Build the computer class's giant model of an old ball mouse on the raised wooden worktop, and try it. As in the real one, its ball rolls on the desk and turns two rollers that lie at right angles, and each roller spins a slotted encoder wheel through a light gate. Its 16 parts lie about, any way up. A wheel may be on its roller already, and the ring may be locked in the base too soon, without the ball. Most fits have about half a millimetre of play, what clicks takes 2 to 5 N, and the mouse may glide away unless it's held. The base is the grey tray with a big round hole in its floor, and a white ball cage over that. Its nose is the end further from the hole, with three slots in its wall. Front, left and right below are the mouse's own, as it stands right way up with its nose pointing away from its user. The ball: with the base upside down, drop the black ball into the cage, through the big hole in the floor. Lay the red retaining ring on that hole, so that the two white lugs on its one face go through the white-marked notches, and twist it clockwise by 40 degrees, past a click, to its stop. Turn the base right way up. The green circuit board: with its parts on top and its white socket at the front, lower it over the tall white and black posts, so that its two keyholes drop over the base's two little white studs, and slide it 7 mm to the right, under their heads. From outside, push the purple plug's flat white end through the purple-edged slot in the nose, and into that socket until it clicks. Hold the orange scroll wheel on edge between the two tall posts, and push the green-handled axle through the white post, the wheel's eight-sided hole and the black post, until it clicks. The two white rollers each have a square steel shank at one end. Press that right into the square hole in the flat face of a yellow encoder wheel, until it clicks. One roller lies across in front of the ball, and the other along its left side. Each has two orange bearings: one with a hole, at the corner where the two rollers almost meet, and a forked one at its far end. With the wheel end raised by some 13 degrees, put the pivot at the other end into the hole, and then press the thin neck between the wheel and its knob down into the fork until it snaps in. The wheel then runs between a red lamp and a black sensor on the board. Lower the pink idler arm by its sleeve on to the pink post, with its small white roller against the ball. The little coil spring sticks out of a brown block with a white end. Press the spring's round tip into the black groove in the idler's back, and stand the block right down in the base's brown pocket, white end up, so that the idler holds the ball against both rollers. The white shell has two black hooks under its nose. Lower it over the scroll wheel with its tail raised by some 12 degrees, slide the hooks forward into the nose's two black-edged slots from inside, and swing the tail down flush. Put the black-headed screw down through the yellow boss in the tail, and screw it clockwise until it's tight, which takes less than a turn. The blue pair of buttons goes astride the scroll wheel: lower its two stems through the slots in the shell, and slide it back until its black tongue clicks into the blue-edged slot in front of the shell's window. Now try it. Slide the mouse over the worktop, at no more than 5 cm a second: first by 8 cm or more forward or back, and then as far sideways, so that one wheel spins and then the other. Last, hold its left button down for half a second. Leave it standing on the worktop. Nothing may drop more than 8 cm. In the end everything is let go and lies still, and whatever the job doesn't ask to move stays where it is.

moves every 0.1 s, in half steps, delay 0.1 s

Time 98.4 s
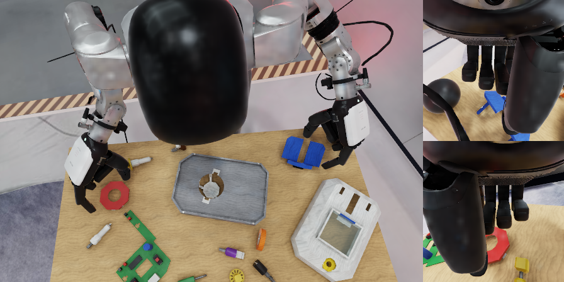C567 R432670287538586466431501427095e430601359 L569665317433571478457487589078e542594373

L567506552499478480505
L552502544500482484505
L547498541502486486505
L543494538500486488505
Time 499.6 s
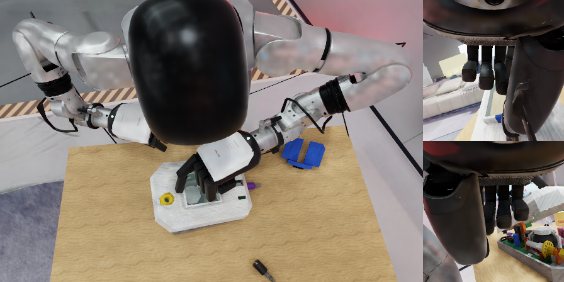C567 R473657325558579518581446477024e413596342 L492645285464593495591536519084e569589320

L497500504
hold
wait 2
L500506502498498500490
L502512502496496497490
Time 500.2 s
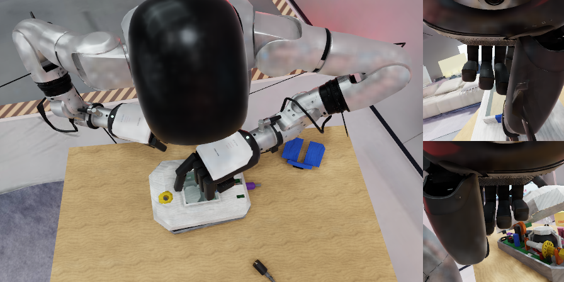C567 R473657325558579518581446477024e413596342 L491645286464593495591536519084e569589320

L504510501
L506512497497498495490
L506514497
L506516499
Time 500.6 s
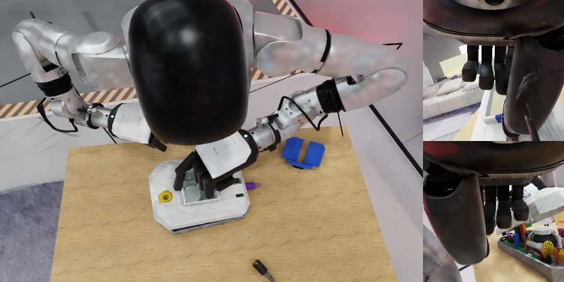C567 R473657325558579518581446477024e413596342 L491646286464593494591536520084e568591321

L504516499
L502510500
L502506498
L502502498
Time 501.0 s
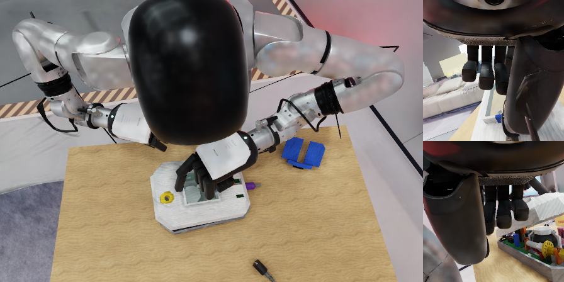C567 R473657325558579518581446477024e413596342 L491648286465593494591536520084e568592320

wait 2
L502502498
L505504497
L505506497
L505506497
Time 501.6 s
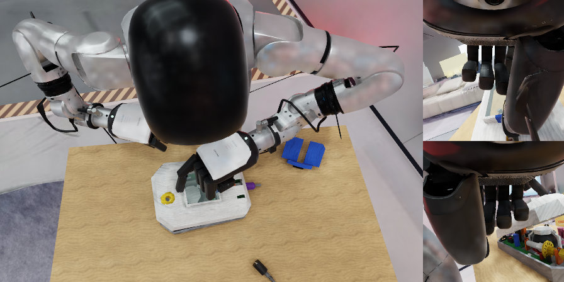C567 R473657325558579518581446477024e413596342 L492649286465593493591535520084e568592320

L502504498
hold
hold
hold
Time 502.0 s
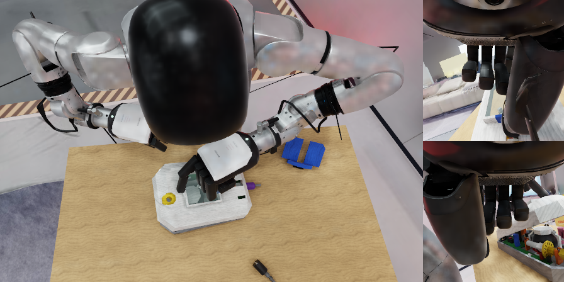C567 R473657325558579518581446477024e413596342 L492649286465594493591535520084e568593320

L502500498
L506500501
L508500501500500498490
L510502499
L510502501
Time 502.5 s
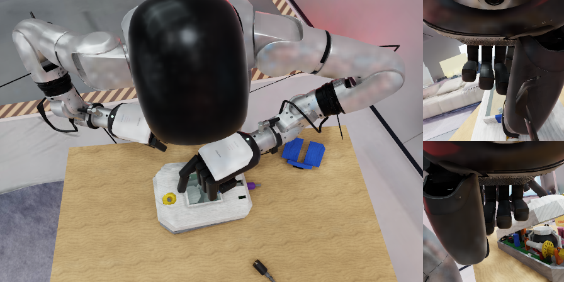C567 R473657325558579518581446477024e413596342 L493649286465593493591536519084e568592321

L508502501
L508504501
L508508501
L508510503
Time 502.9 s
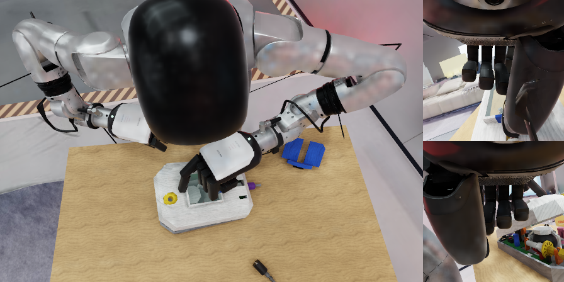C567 R473657325558579518581446477024e413596342 L493649286465593493591536519084e568591321

L508510503503500496490
L508512503505500495490
L508514503505500493490
L510512503505498493490
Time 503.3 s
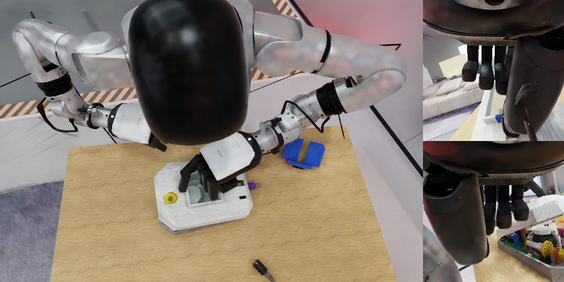C567 R473657325558579518581446477024e413596342 L493649286465593493591536519084e568591321

L510510501503498494490
L506506501
L506506501
L506506501
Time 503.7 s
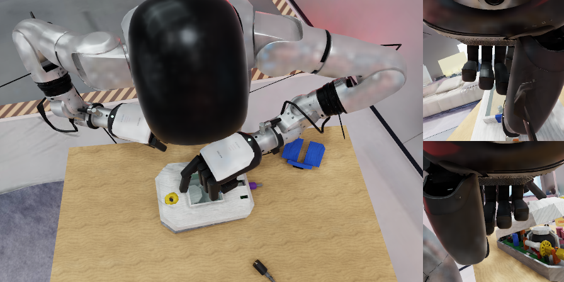C567 R473657325558579518581446477025e413596342 L494650286466594494592534519085e568591320

L506506501
L506506501
L504506501
L504506501
L504504501
L504504501
L504504501
L502504500
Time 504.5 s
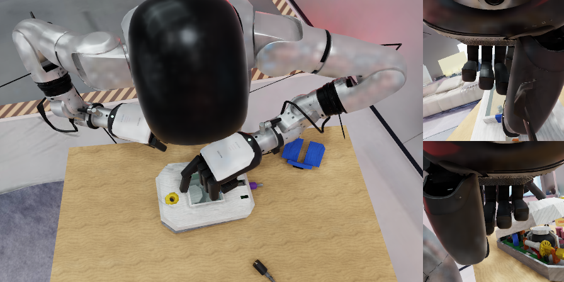C567 R473657325558579518581446477025e413596342 L494650286467594494592534519085e568591321

L502504500
L502504500
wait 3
L502502502
L499502504
L499500504502502500490
L499500506
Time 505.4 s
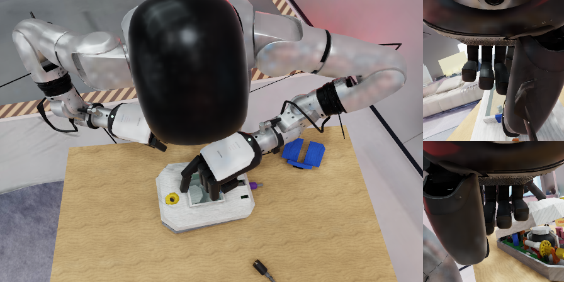C567 R473657325558579518581446477025e413596342 L494650286467594494592534519085e568591321

L501500506
L501500506
L503500506
L503500505
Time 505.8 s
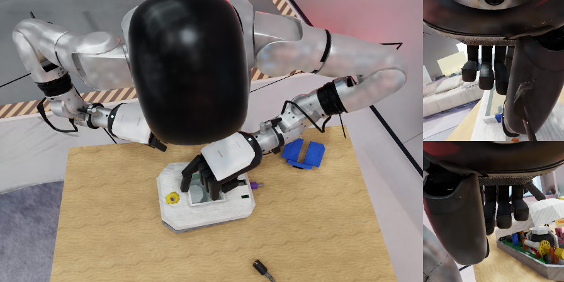C567 R473657325558579518581446477025e413596342 L494650287467594494592533519085e568591321

L503500505
L501500504
L501502504
L499500504
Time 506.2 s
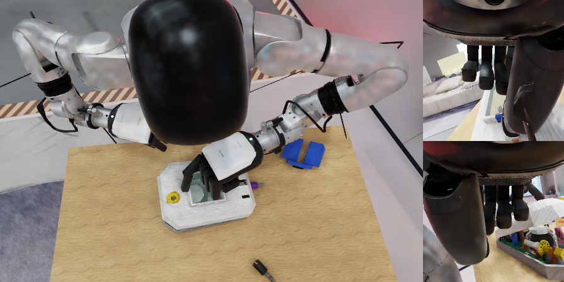C567 R473657325558579518581446477025e413596342 L495650287467594494592534519085e568591321

hold
hold
hold
hold
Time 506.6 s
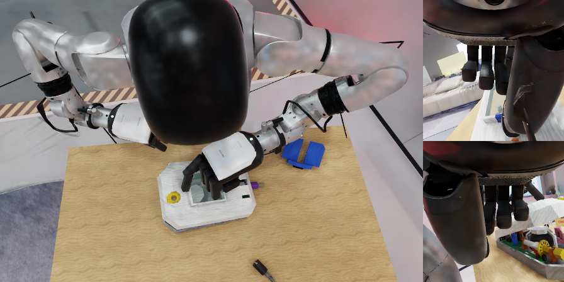C567 R473657325558579518581446477025e413596342 L495650287467594494592534519085e568590321

hold
hold
hold
hold
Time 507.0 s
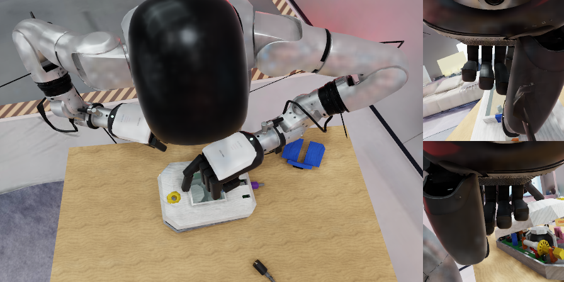C567 R473657325558579518581446477025e413596342 L495650287467594495592533519085e568590321

hold
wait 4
L496506499503500496490
L492512499505500491490
L490518499506500485490
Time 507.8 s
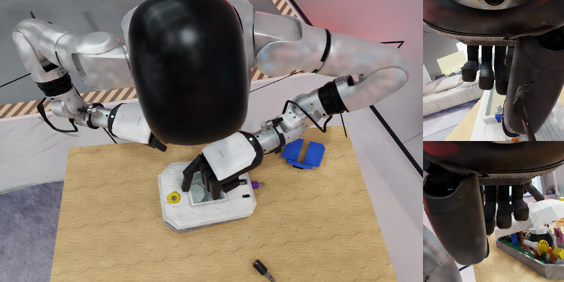C567 R473657325558579518581446477025e413596342 L495651287468595495593532519085e568591320

L490520499506500483490
L490520499504502482490
L490522499504502482490
L490520497502502482490
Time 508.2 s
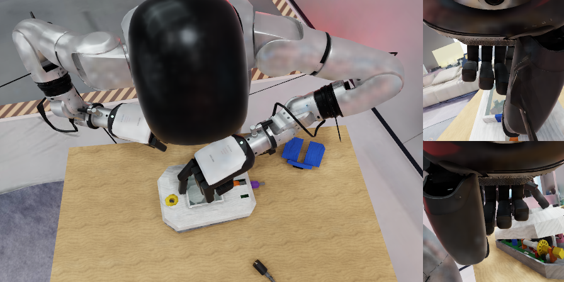C567 R473657325558579518581446477025e413596342 L493654286477597499595523520085e568593319

L492518497502500484490
L494514497502500488490
L494512497502500488490
L492514497502500488490
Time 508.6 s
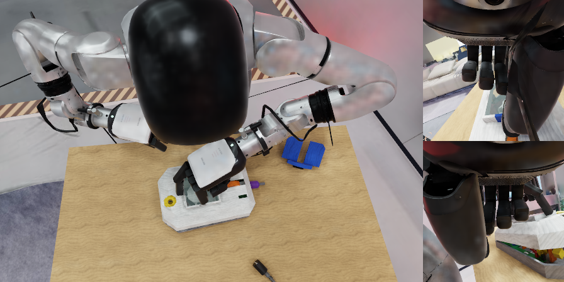C567 R473657325558579518581446477025e413596342 L491657287485599501597514520085e566596317

L492512497502500488490
L495506495499500494490
L499502496
L499498496
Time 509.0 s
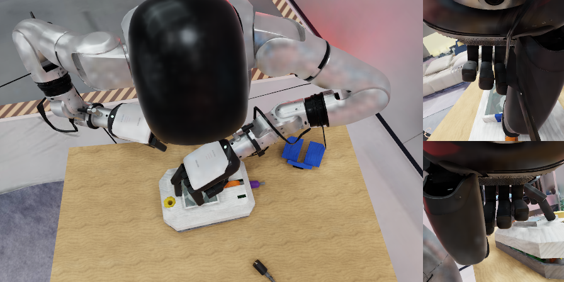C567 R473657325558579518581446477025e413596342 L490659287491600503598508520085e565599316

L499498496
L499498496
L499498496
L499498496
L499498496
